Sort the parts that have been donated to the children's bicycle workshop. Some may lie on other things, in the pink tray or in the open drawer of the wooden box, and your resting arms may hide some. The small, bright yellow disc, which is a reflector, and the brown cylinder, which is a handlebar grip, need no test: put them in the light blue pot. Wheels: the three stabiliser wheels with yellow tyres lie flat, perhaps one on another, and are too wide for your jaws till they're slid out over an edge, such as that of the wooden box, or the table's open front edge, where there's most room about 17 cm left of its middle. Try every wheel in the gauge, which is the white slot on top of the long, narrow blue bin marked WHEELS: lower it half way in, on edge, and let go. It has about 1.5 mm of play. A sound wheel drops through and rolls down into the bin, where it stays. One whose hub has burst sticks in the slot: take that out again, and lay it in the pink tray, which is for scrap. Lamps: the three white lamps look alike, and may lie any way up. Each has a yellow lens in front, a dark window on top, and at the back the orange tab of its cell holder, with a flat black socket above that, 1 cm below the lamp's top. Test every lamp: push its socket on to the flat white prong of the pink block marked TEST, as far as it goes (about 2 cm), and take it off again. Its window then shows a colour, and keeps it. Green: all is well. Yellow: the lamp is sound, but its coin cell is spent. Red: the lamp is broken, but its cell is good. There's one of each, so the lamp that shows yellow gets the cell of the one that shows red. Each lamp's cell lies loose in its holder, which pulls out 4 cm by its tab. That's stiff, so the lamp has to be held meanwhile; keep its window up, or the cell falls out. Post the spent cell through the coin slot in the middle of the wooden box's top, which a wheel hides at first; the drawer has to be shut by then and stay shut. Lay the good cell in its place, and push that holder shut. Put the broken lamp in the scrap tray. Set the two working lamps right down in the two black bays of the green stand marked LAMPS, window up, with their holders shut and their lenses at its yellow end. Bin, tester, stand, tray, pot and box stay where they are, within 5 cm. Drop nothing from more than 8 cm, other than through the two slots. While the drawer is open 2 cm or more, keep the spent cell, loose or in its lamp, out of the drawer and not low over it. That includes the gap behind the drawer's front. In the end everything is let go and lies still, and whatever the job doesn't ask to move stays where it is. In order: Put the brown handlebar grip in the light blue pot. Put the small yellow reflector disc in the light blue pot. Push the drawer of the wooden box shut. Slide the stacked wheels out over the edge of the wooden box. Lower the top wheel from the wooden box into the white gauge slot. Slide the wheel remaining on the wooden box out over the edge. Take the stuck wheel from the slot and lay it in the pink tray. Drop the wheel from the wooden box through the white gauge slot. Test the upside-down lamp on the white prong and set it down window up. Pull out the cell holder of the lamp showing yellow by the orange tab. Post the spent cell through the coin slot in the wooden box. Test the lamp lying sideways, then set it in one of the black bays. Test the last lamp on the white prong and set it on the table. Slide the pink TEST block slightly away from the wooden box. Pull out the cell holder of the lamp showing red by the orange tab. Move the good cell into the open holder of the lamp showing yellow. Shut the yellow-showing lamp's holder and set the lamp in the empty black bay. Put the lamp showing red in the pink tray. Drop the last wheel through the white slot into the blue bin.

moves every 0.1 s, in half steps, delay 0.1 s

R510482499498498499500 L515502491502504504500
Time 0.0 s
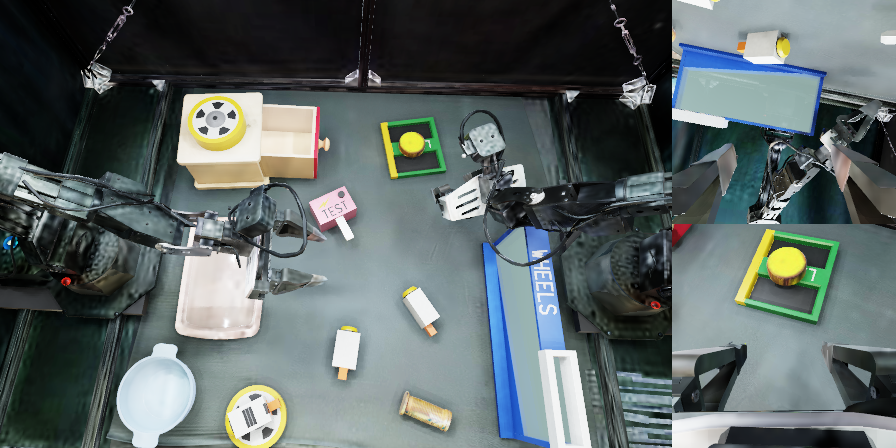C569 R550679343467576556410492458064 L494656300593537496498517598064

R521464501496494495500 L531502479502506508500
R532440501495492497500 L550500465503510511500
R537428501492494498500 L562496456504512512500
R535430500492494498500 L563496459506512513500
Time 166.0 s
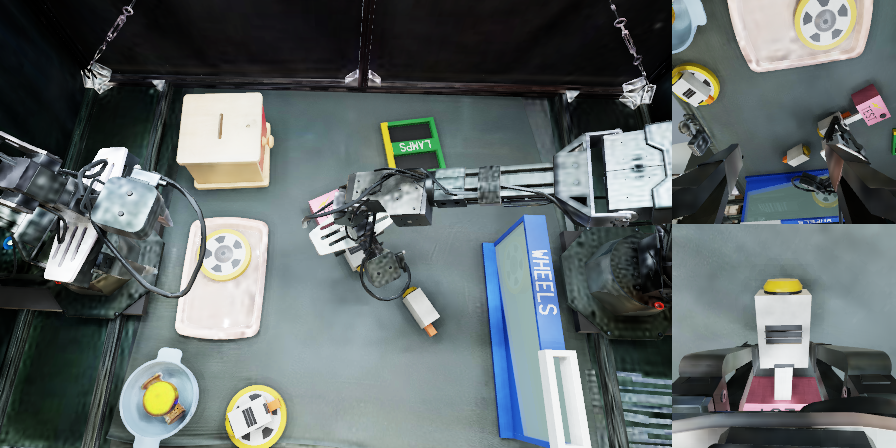C569 R504688318497600501590503544039 L444626294540591494520498598056

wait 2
R500502504
R498502508
R497500512
R496500514
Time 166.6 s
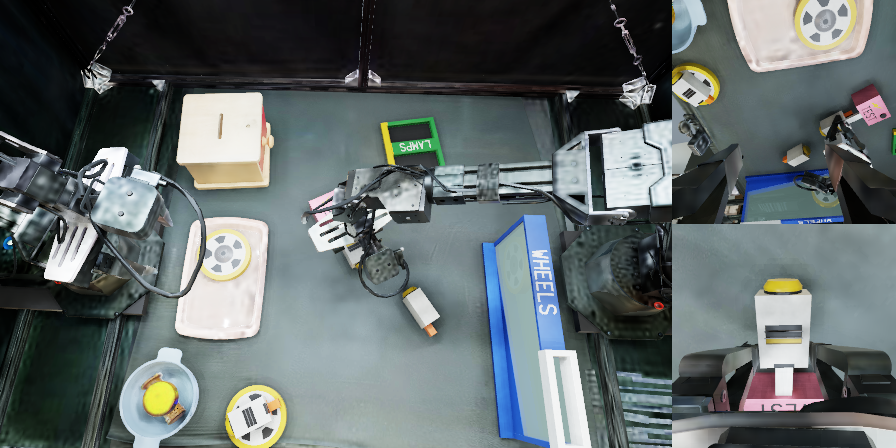C569 R503688319496600501590503544039 L444626294540591494520498598056

R496500514
R494502513
R495500516
R495500511
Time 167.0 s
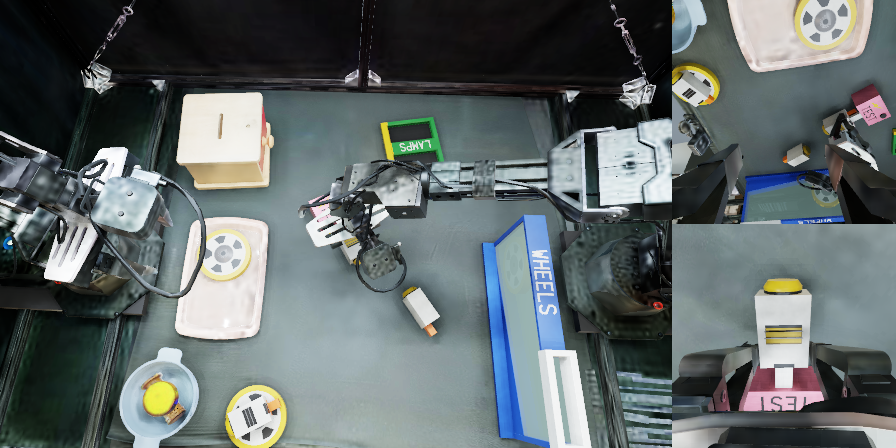C569 R502688321496600501590503544039 L444626294540591494520498598056

R498500508
R499502506
R500502507
R501500505
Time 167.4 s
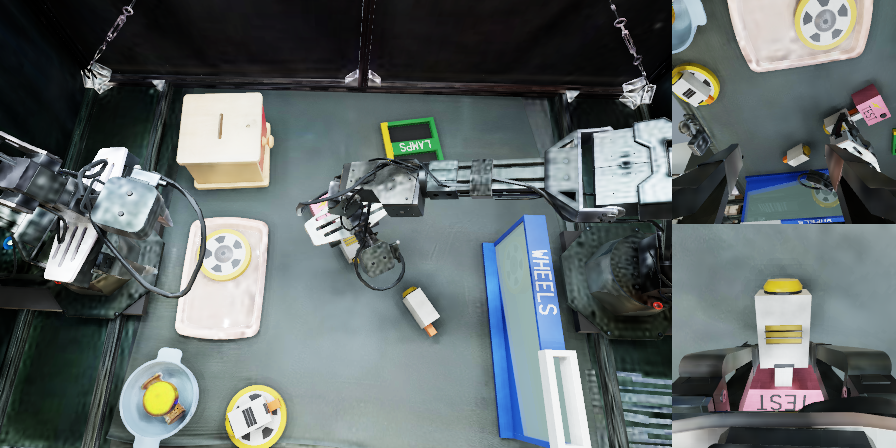C569 R502688321497600501590502544039 L444626294540591494520498598056

R501500505
R501500505
R501500505
R501500505
R503500502
R505500499
R506498494
R511500490
R513500482
R518500474
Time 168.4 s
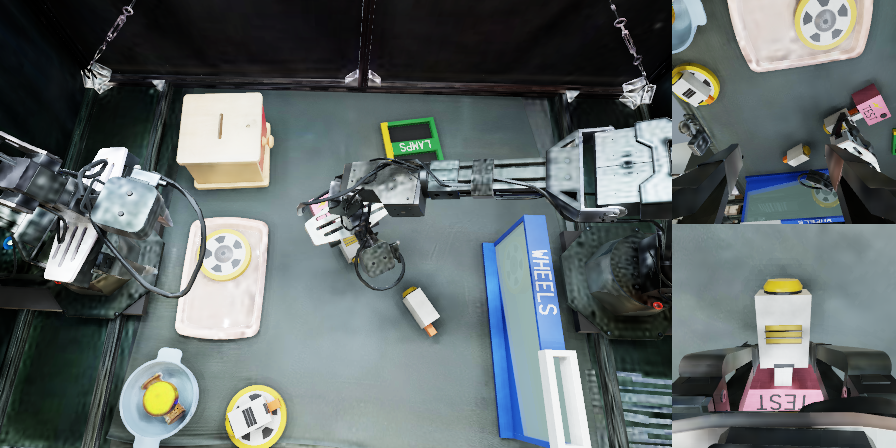C569 R502688321496600501590503544039 L444626294540591494520498598056

R525500459
R531498446
R529498445
R524498445
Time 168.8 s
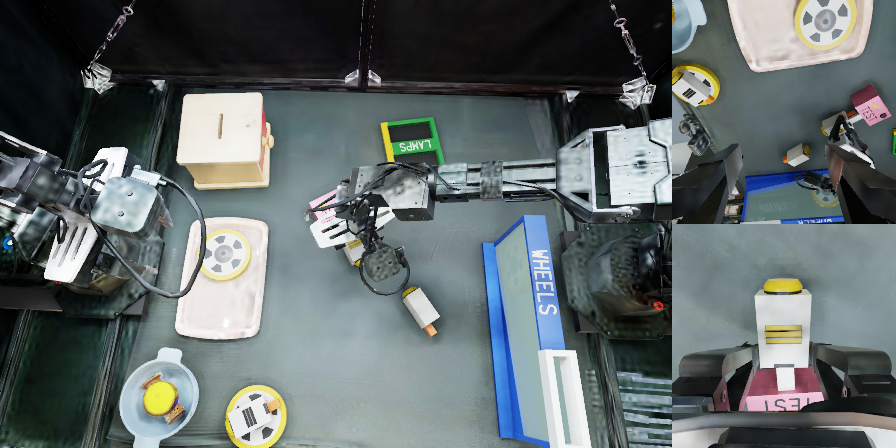C569 R504688320495600502591504542039 L444626294540591494520498598056

R522498448
R522498448
R519496450
R513492456
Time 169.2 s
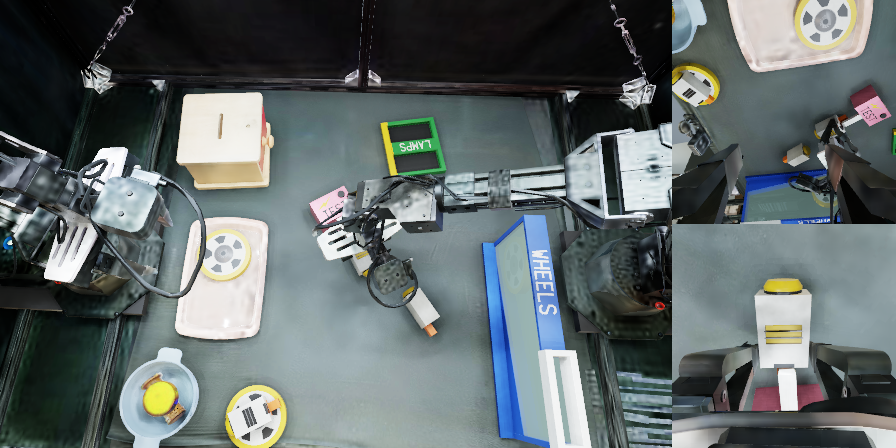C569 R507689315497600502590502543039 L444626294540591494520498598056

R511486460
R510486461
R511486460
R509488463
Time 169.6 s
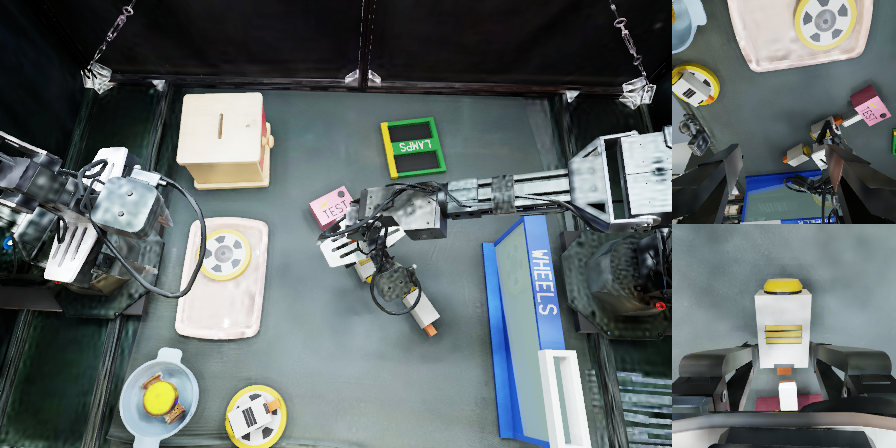C569 R509690312497600502591502542039 L444626294540591494520498598056

R506486466
R506486471
R505488473
R505488473
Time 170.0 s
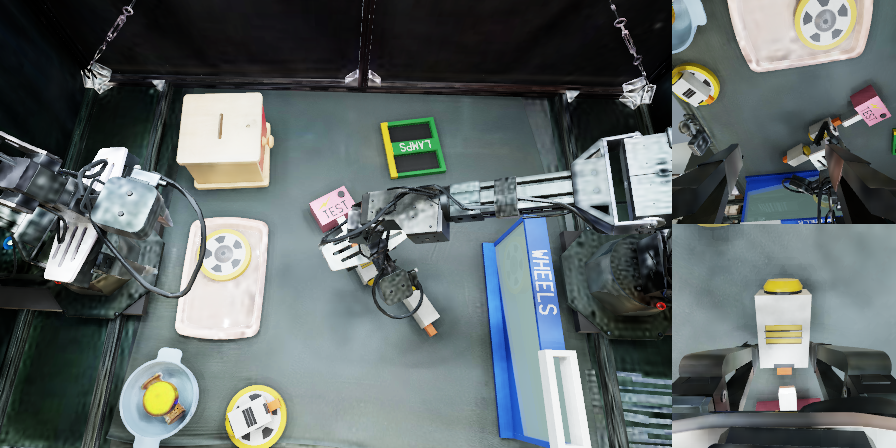C569 R509690311497600502590502543039 L444626294540591494520498598056

R505488473
R505488473
R502486473
R502486473
R502486473
R502486473
R502486473
R505490477
R504496486
R505500496
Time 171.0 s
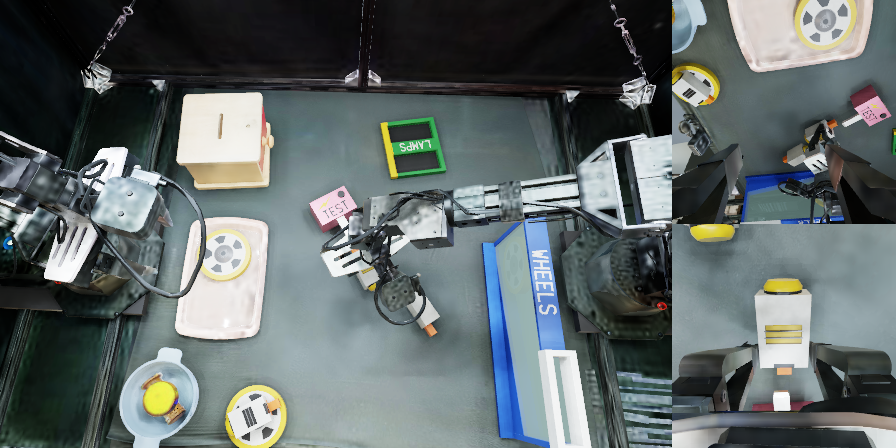C569 R509688308496600501590503544039 L444626294540591494520498598056

hold
hold
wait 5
R498478499
R498458499
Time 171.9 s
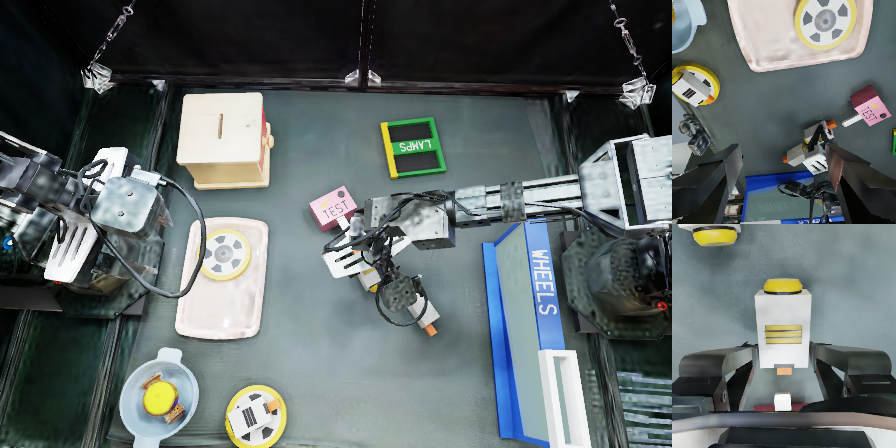C569 R510688308497600501590502544039 L444626294540591494520498598056

R494452471500492500490
R486456442501482503490
R483468436501480503490
R483478429501476503490
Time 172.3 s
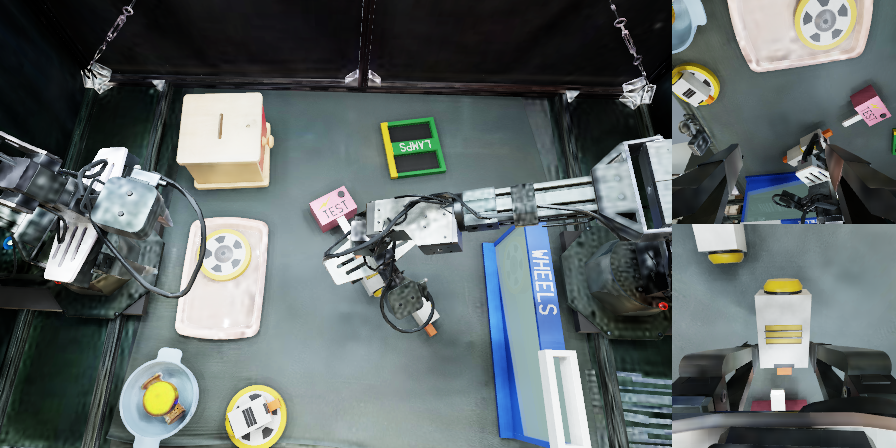C569 R510682303498600501588501548039 L444626294540591494520498598056

R482484426501474503490
R481488420501472503490
R485492444501480503490
R487500445500480500490
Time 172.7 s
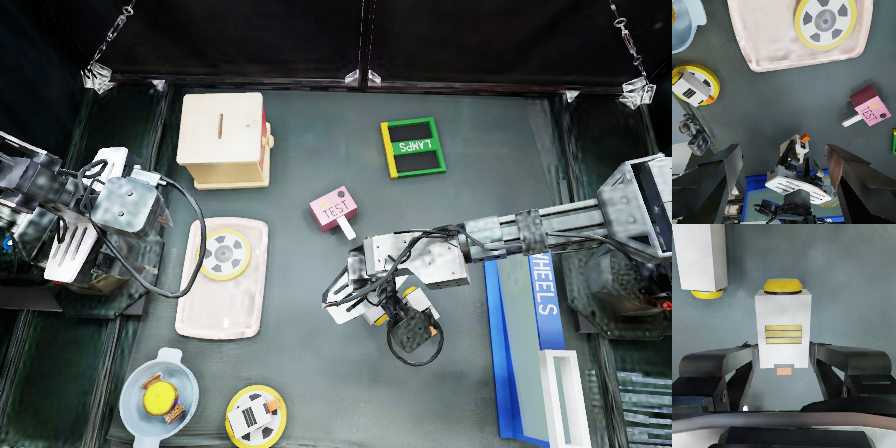C569 R509679290497600500580503560039 L444626294540591494520498598056

R486504438500476500490
R486508438500476500490
R490530444501482498490
R491546464501488498490
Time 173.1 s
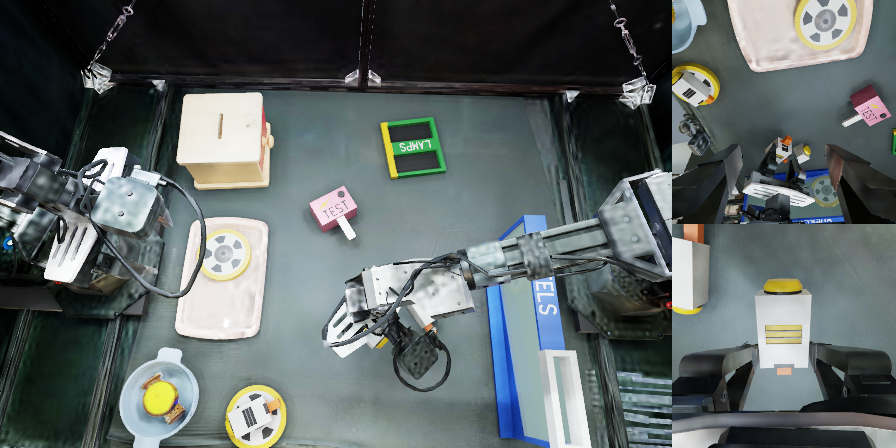C569 R507678280496600500572503569039 L444626294540591494520498598056

R491542480501492498490
R494542491
R495542497
R499542497
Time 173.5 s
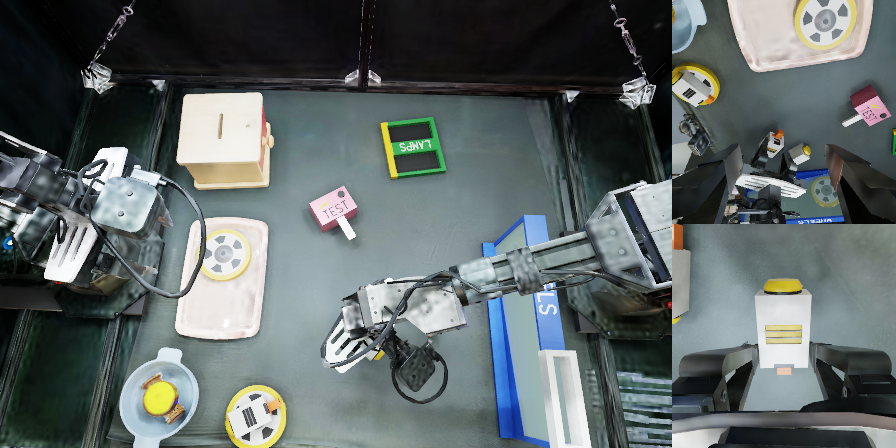C569 R506683276495600499570504571039 L444626294540591494520498598056

R503540499
R504538498
R505538499
R505538499
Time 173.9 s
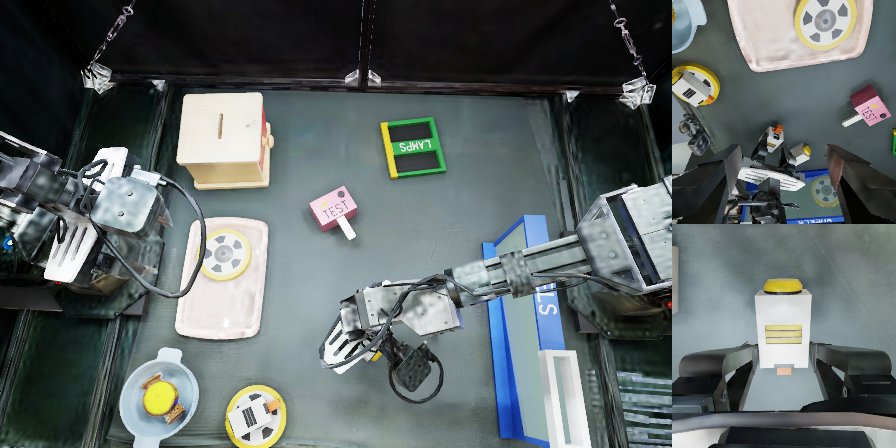C569 R505686276495600499570504571039 L444626294540591494520498598056

R505536499
R505536499
R505530499
R505526499
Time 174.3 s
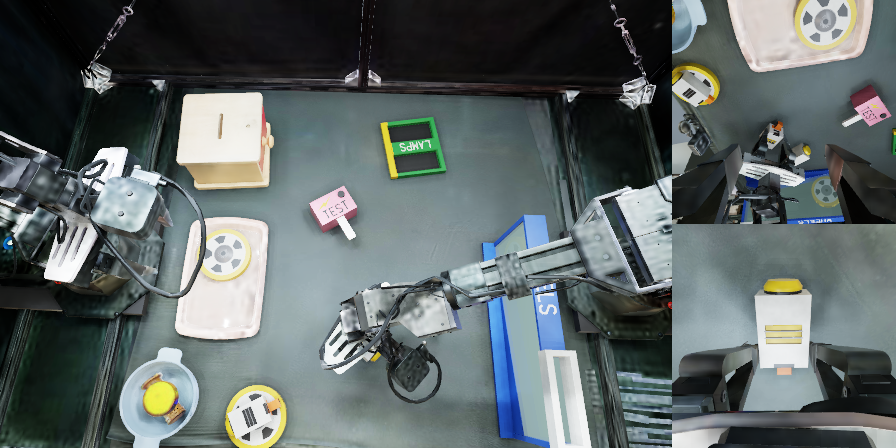C569 R505688276495600499570504571039 L444626294540591494520498598056

R505522499
R505520499
R505520499
R505520499
R504514500
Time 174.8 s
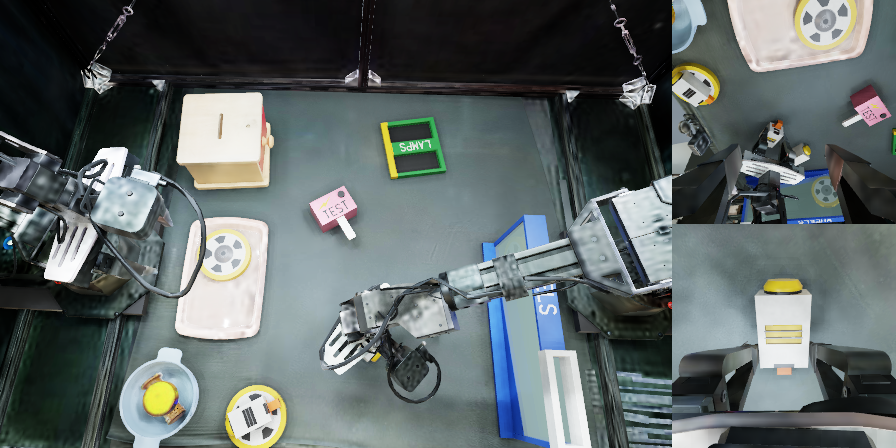C569 R506690276495600499570504572039 L444626294540591494520498598056

R503508499
R503506499
R500504500
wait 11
R500500500500500500518 L508510498493490503500
R500500500500500500518 L518518497490478505500
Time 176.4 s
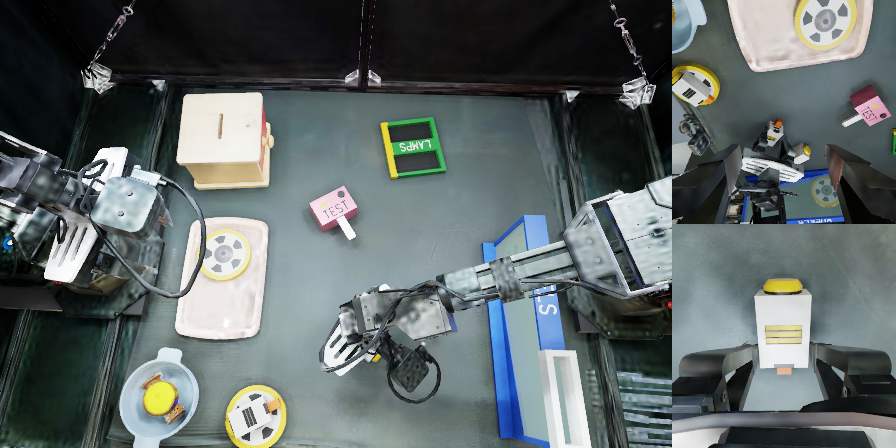C569 R506691276497600500569503572040 L444626294540591493520499598056

R509496489501500503515 L528526496484468507500
R518488483 L531534495482462510500
R522488476509500512500 L533538497481460512500
R517482475517502522500 L532538498481460512500
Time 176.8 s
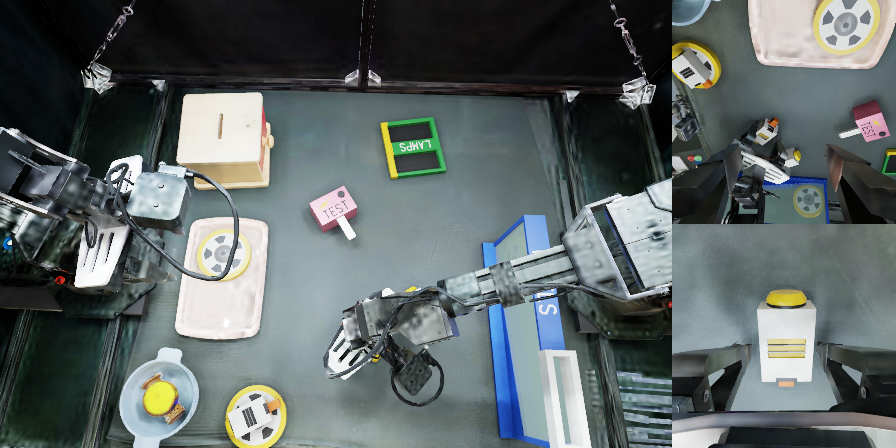C569 R508693275497600502569501573055 L449630292538592492501509600056

R511482481517500522500 L533538497481460512500
R508482486515498518500 L532538498482460510500
R502482497506500513500 L533538497482462510500
R499480502502500508500 L532538498482462510500
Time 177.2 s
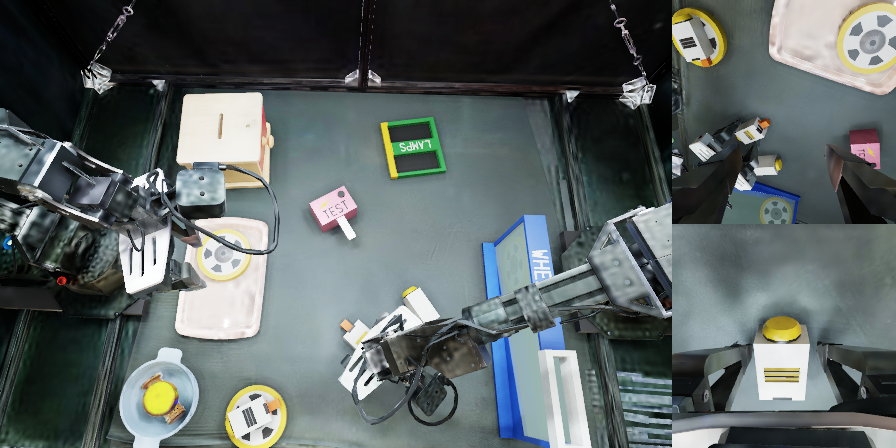C569 R511694271488599511568500573055 L455636291534593489476520595056

R497482501 L532538498482462510500
R497480501 L530536497482460510500
R499482502 L530536497481460512500
R498482499 L530536497481460512500
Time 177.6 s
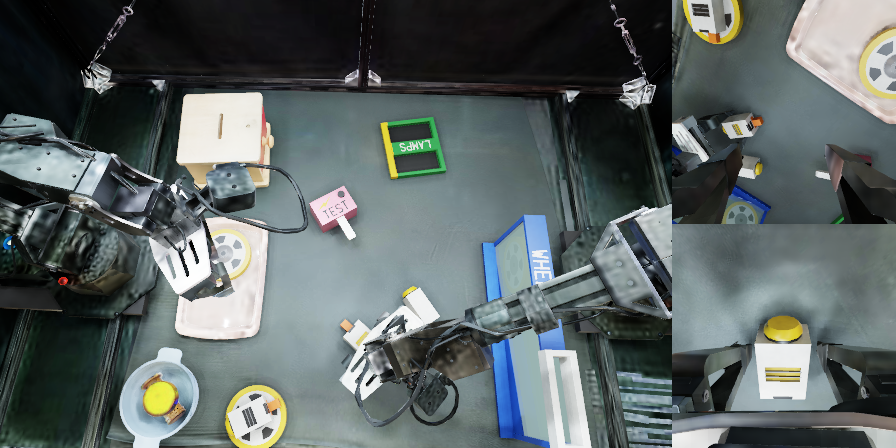C569 R511694271487598512568500573055 L461642290532594487452528583056

R498480499 L531536500482460510495
R498480499 L530534497480462509495
R498480499 L530534497480462509500
R498480499 L530534497480460509500
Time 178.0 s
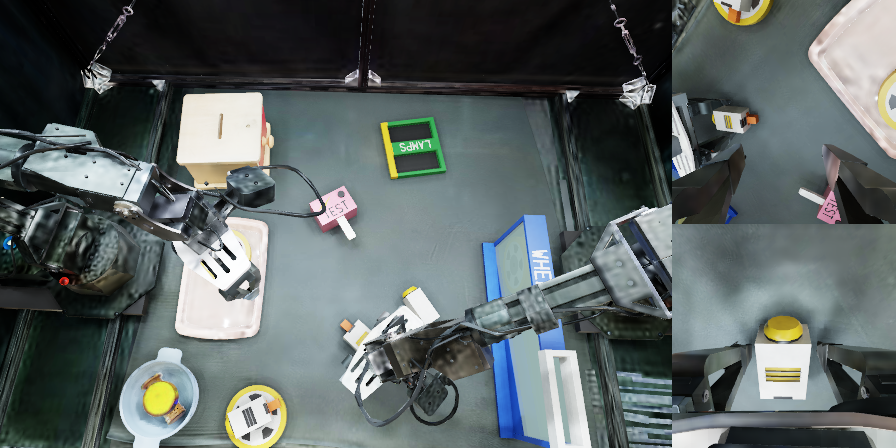C569 R511694271487598512568500573055 L467647288530594483432533566052

R498480499 L530536497482460510500
R498486499 L529534499482460510500
R498492499 L529534499482460510500
L531532500480460509500
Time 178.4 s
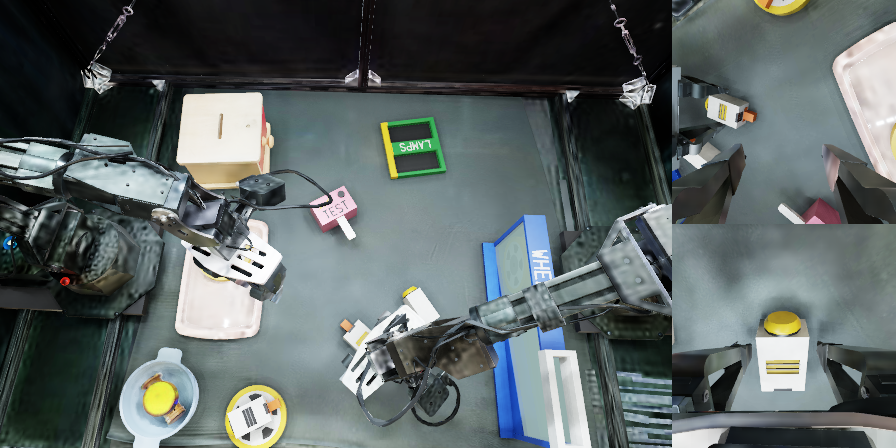C569 R511692271486598512568501573055 L473653287529594479417535543052

L531532500480460509495
L532532498480460509495
L532530498480460509500
L532530498480462509500
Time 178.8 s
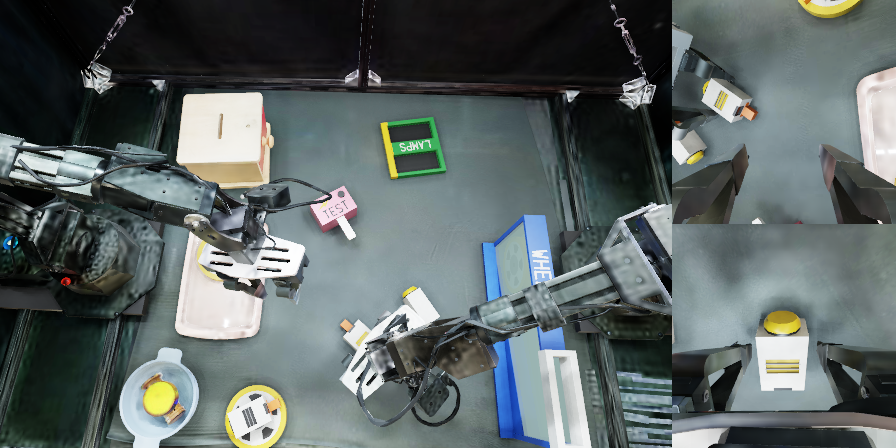C569 R511691271486598512569501573055 L478660286528593476407533517048

L533526499481460507500
L534526498481460507500
L534524498481460507500
L536524499480460506500
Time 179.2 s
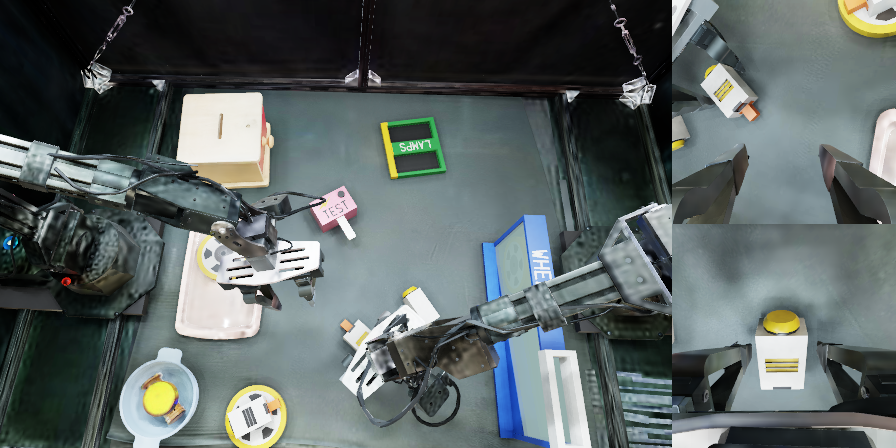C569 R511691271485598512569502573055 L483666284529592472404527490048

L538522500480460506495
L538520500480460506495
L536522499481460507500
L536520499480460506500
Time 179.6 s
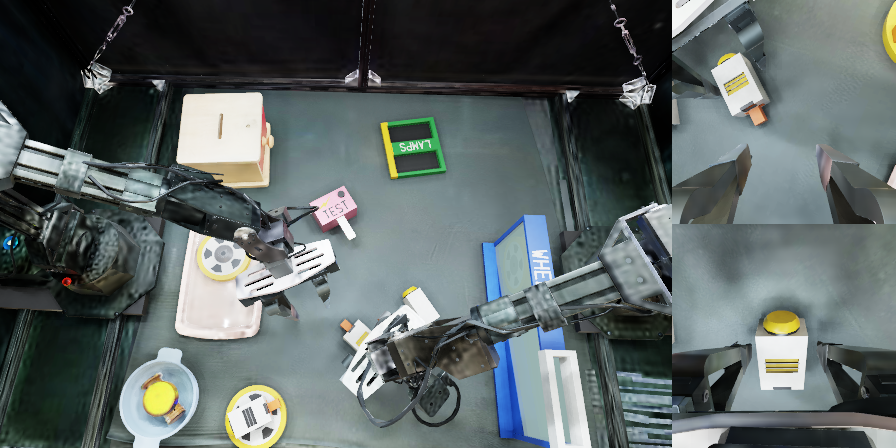C569 R511691271485598512568502573055 L489672283531590469409519464044

L537522497480460506500
L537522497480460506500
L536522499480458506500
L537522497481460507500
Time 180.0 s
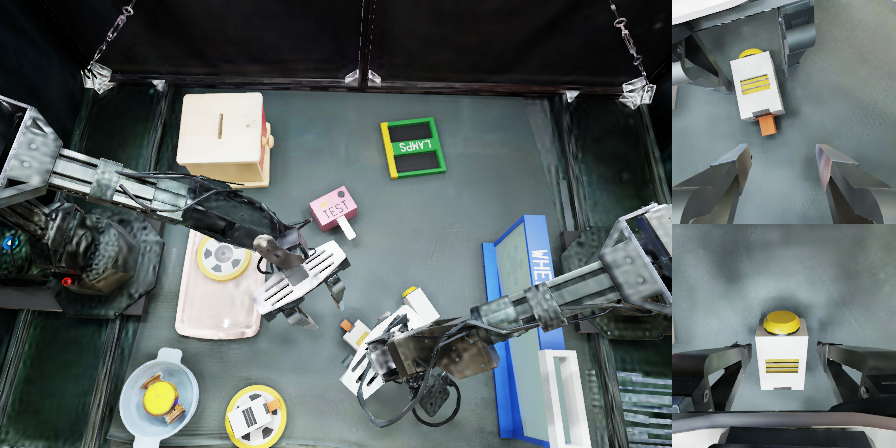C569 R511691271485598512568502573055 L495678282534588467420509441044

L524512498488474504500
L516512496492486502500
L513514494493490500500
L510514495496492500500
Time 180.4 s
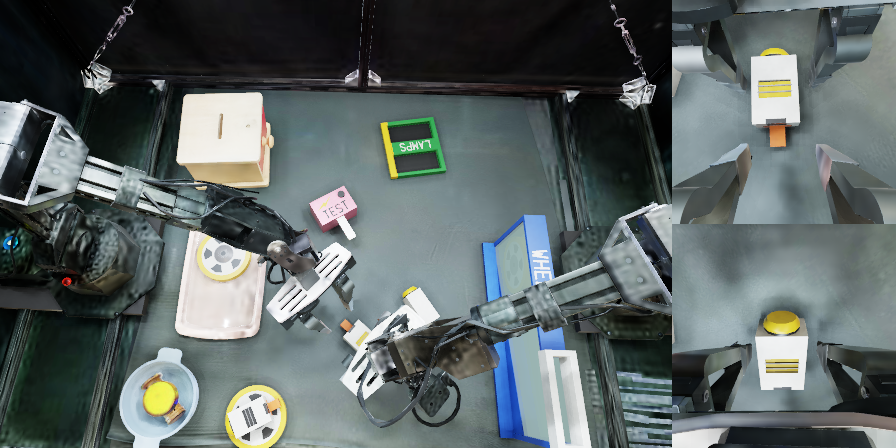C569 R511691271485598512568502573055 L499683281536587466430502429044

L510510495497494498500
L509506494
L505502496498498499500
L503500495
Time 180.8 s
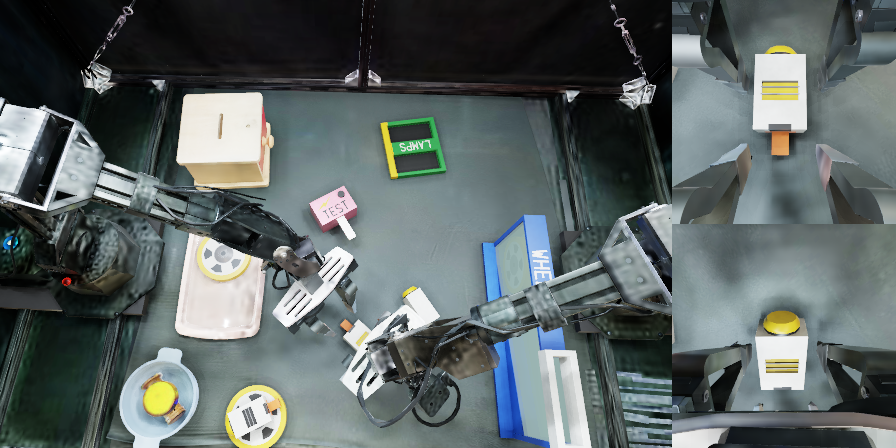C569 R511691271485598512568502573055 L501686281537587467432500426044

L503500495
L505500496
L504500498
L504496498
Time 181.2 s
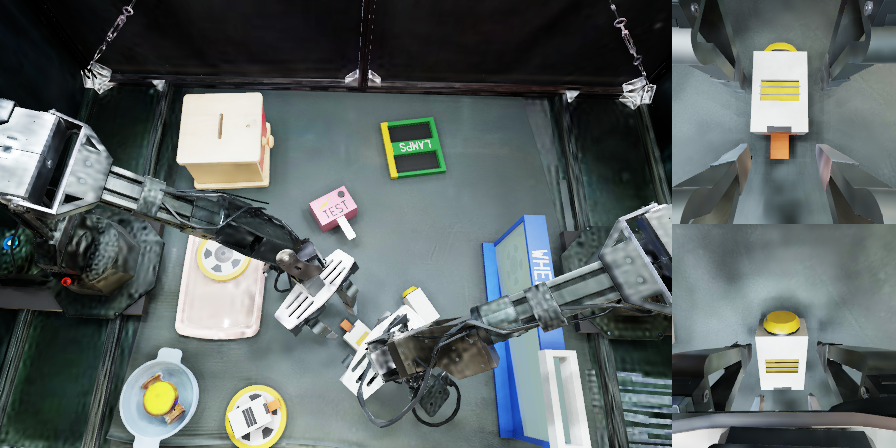C569 R511691271485598512568502573055 L501688280536587467433500426044

L502492497
L501490498
L499488497
L500488500
L500488500
L500488500
L500488500
L500488500
L501490498
L501490498
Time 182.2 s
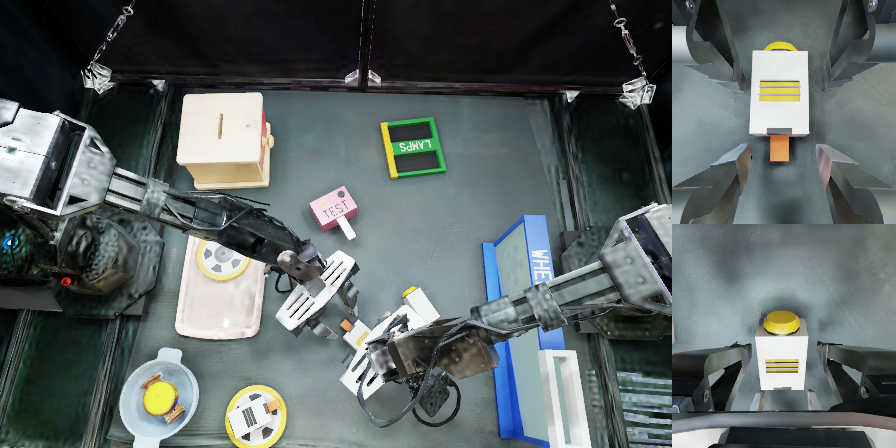C569 R511691271485598512568502573055 L501689280537587467432500426044

L501490498
L500490500
L500490500
L502488501
L502490501
L500490500
L501490498
L501490498
L502490501
L502490501
L500490500
L500490500
L500490500
L502490501
R502502501500500500460 L504496498
R502502501500500500460 L504504498
R500500500500500500460 L504510498
R499500502500502500462 L502512497
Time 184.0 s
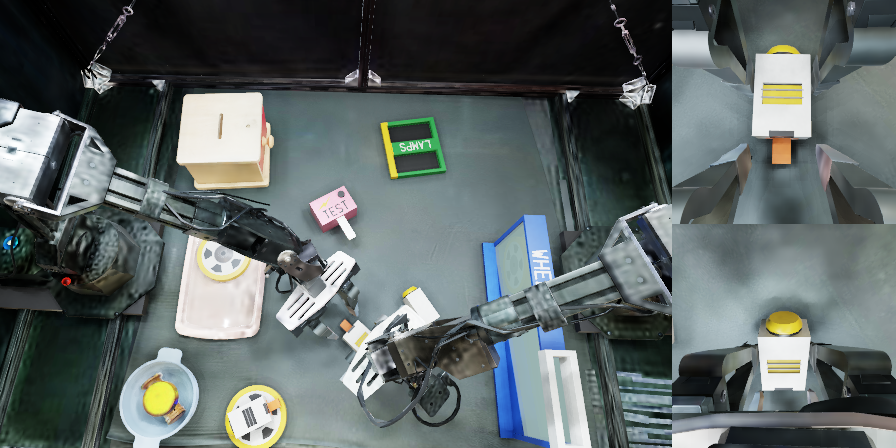C569 R511691271485598512568502573039 L502689280537586466432500426044

R499500502500502500462 L502514497
R499500502500502500462 L502516497499502502500
L503518495
L502512497
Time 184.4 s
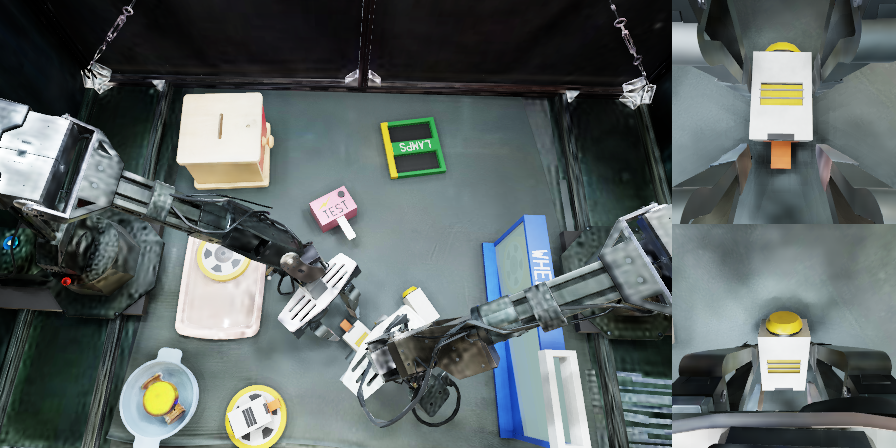C569 R511691271485598512569502573039 L502691279537586466432500427044

L503506499
hold
hold
hold
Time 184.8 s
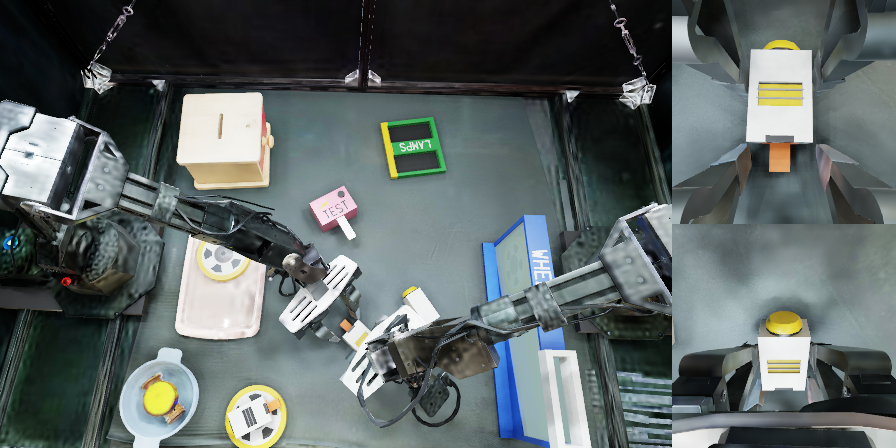C569 R511691271485598512569502572039 L502692279537586465432500427044

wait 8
L498500499500500500460
L498500499500500500460
L501500498500500500471
L498500499500500500487
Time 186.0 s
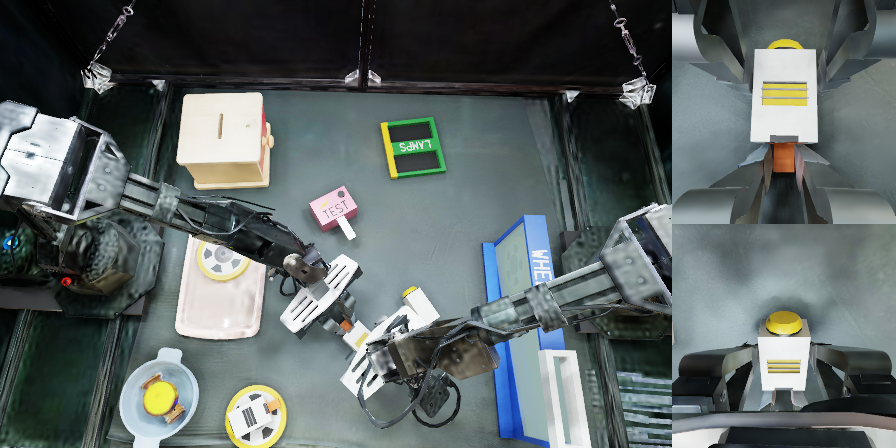C569 R511691271485598512569502573039 L503693279537586466432500427014

L498500499500500500487
L497500498500500500487
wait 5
L488500509
L475500518
L479498520
L476500520
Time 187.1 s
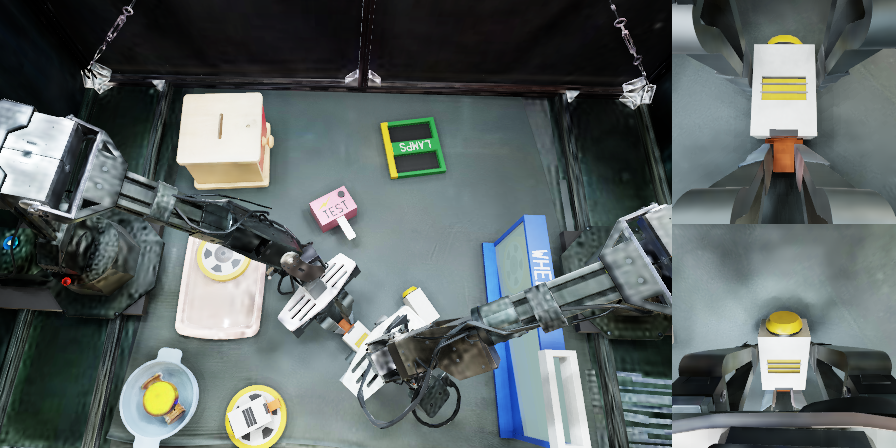C569 R511691271485598512569502573039 L502693280538586466432501427014

L478498521
L476498520
L479498520
L482500515
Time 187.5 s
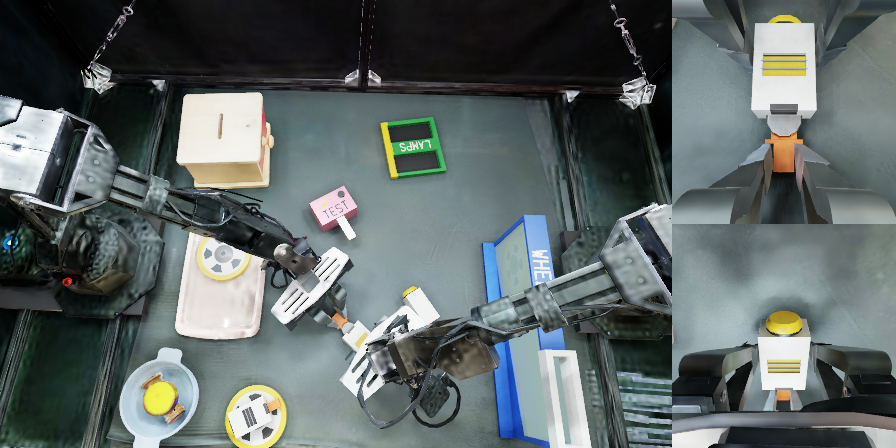C569 R511691271485598512569502573039 L499693283538586466432501427014

L484498514
L482500515
L481498516
L484498514
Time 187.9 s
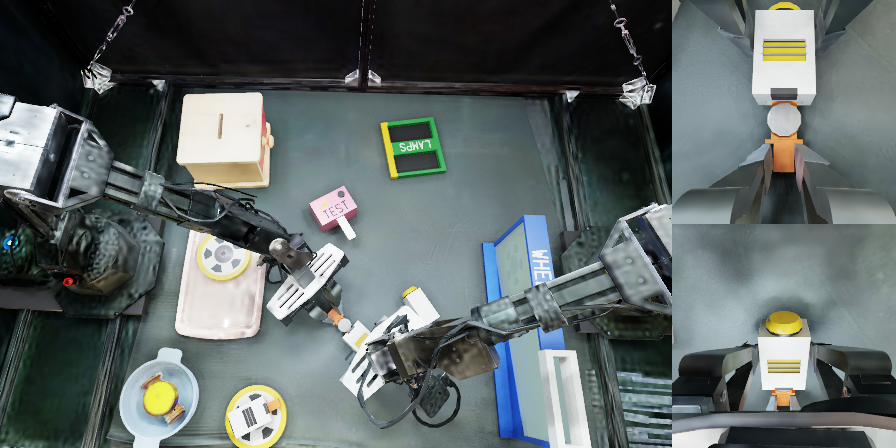C569 R511691271485598512569502573039 L497693285538586466432501427014

L489498510
L491500506
L491498506
L491498506
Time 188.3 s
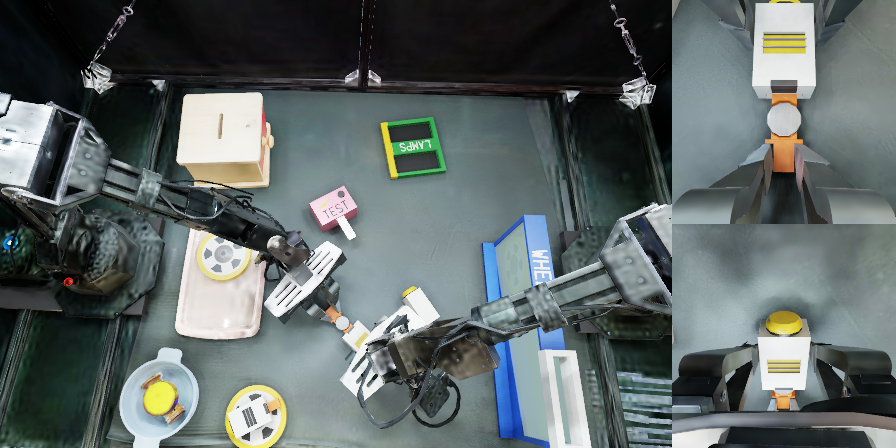C569 R511691271485598512569502573039 L496693285538586466432501427013

L494498506
L494500506
L494498506
L494498506
L494498506
L494498506
L494498506
L494498506
L495498504
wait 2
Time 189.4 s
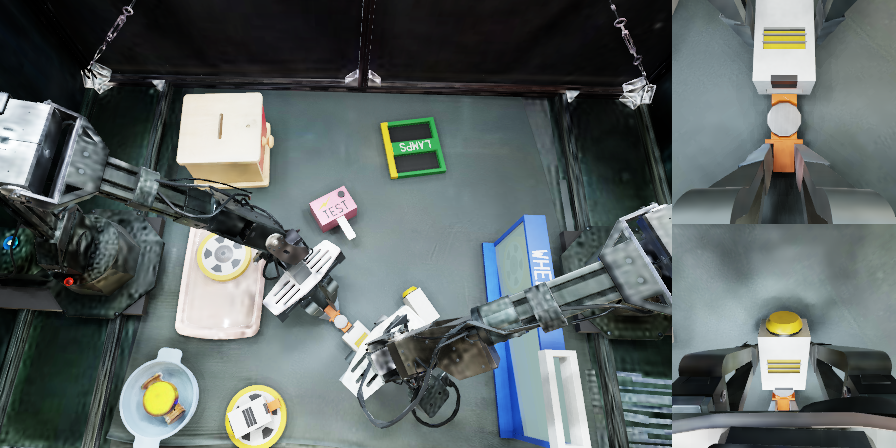C569 R510691271485598512569502573039 L496692286538586466431501427013

hold
L499500502500498500527
L499500502499498502527
L500498500500498500521
L504496500
L506496501
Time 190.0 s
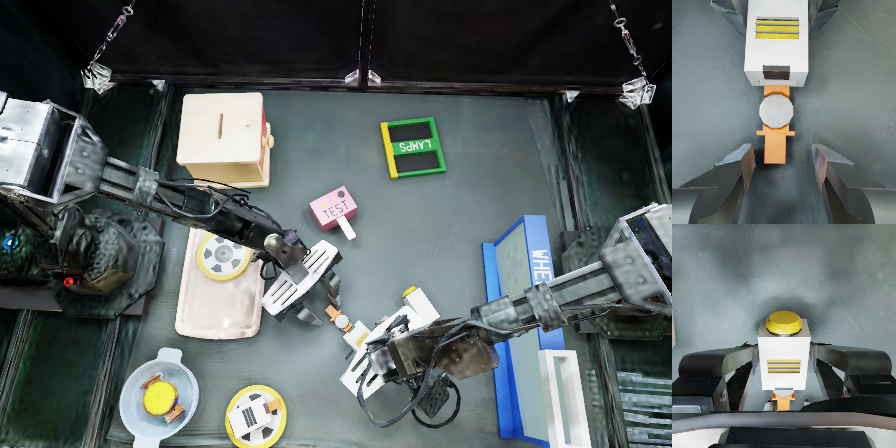C569 R511691271486598512570502572039 L494693286536587465432499427039

L507496500
L507496500
L516490493499500497511
L522484487499500497511
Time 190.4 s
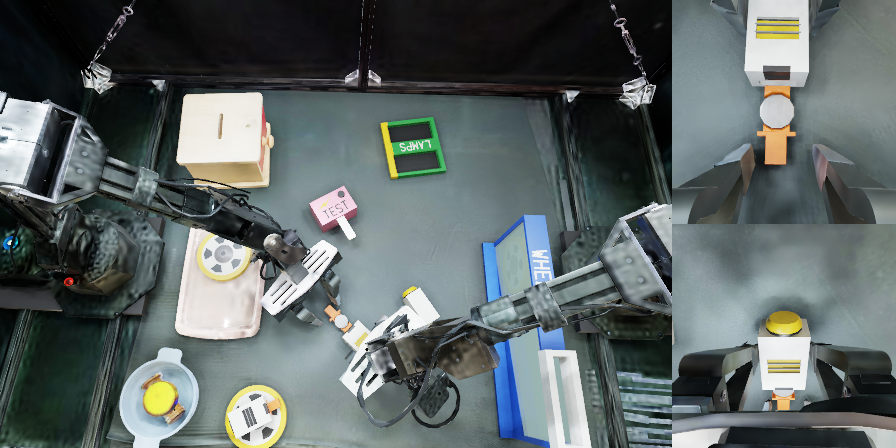C569 R511691271485598512569502572039 L494693286536587466432499427041

L524484487499500497506
L527488483502502497505
L525494482
L528496482
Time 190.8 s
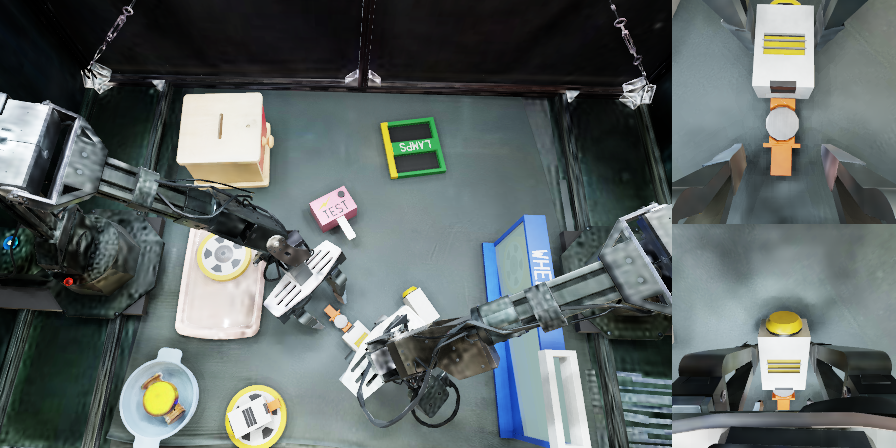C569 R510691271485598512569502572039 L496691285537587466432499426052

L523502486
L520508486
L518512485
L521510485
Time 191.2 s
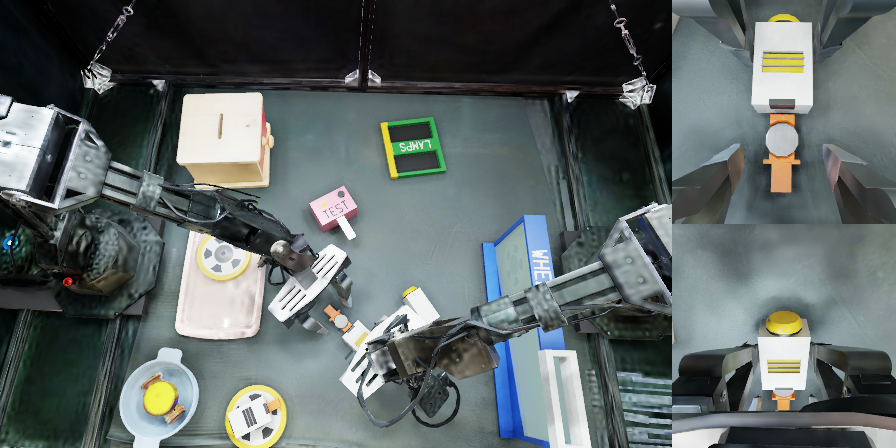C569 R511691271485598512569502572039 L498691283537587466432500427053

L519508488
L514506492
L512504496
L510504495
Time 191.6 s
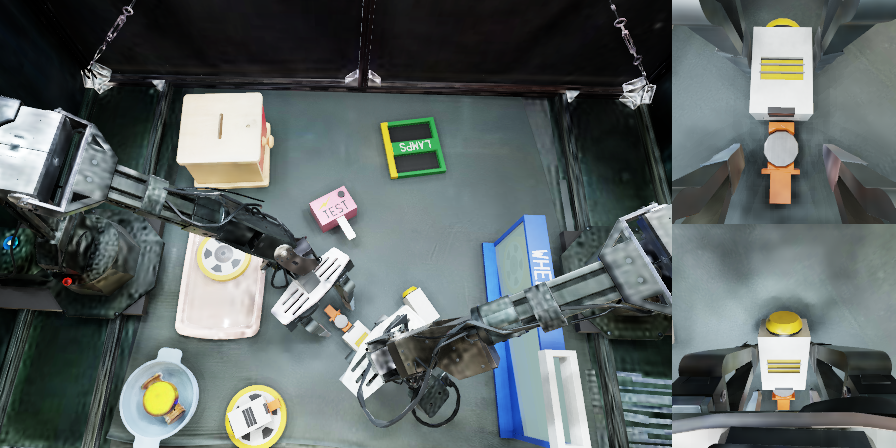C569 R511691271485598512569502572039 L499692282537587466432500427053

L510504495
L510504495
L510504495
L510504495
L509504496
L507500497
hold
